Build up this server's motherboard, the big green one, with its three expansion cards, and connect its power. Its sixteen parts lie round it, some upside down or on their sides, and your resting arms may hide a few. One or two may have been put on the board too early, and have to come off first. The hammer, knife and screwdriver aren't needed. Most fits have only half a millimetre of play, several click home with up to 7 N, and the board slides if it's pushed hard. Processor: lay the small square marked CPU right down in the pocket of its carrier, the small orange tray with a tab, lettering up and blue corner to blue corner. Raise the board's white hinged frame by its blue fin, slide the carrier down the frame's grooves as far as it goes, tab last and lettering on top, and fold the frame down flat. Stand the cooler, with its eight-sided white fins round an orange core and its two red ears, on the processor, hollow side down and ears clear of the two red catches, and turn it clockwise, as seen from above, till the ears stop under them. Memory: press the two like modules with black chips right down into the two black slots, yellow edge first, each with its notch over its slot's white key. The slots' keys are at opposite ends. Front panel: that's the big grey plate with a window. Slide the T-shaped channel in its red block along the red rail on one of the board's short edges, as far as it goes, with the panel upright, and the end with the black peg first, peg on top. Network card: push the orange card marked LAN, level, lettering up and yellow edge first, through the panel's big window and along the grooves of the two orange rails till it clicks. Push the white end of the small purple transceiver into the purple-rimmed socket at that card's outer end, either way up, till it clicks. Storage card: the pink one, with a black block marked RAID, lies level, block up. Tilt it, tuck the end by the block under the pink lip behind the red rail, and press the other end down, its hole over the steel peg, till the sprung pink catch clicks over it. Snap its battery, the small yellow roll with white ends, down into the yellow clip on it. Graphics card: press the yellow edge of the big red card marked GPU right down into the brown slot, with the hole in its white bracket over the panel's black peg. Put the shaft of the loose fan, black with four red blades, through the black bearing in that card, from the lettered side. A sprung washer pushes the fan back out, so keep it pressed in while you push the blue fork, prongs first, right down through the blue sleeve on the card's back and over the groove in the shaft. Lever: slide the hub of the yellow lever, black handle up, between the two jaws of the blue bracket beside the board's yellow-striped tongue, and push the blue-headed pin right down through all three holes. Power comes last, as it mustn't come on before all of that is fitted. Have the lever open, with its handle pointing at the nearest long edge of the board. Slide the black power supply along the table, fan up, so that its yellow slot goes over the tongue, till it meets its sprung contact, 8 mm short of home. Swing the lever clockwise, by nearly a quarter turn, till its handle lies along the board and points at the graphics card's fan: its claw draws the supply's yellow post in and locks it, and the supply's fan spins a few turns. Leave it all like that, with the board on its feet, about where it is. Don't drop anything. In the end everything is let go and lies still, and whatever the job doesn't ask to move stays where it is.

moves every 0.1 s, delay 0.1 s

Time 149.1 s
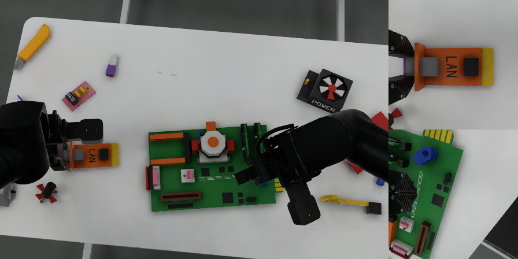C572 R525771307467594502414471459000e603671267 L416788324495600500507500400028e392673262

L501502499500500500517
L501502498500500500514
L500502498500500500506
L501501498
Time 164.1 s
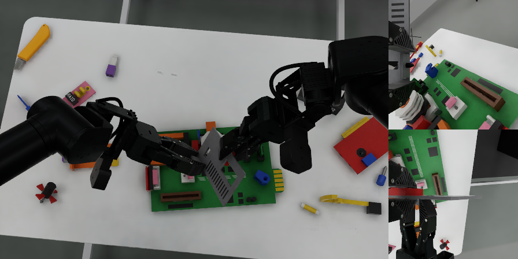C572 R514742313445579475417447517015e594662276 L501758313583553483472566570047e403676272

hold
hold
hold
L487492503
L475484505
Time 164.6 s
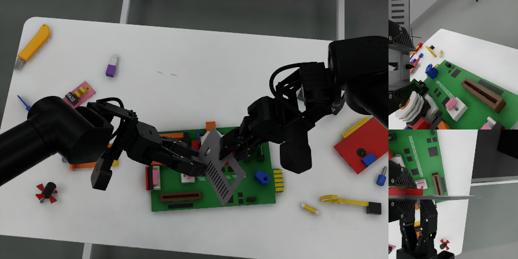C572 R514742313445579475417447517015e594662276 L501757312583553483473566570049e402676272

L474484508
R500501499495504501490 L475483508500497499500
R500502499490507502490 L473481507500495498500
R501505498490506501490 L475484507500495498500
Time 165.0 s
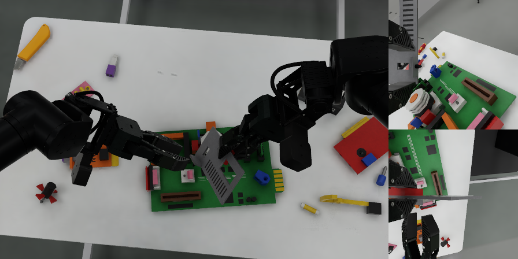C572 R514741314442577474418447523015e593663276 L491751314584552484471567569049e396671269

R501507498489507501490 L489490505500490495500
R499505498486509502490 L499494503500485492500
R501507497484510502490 L499499498498483493500
R501508496484510502490 L500499498496483494500
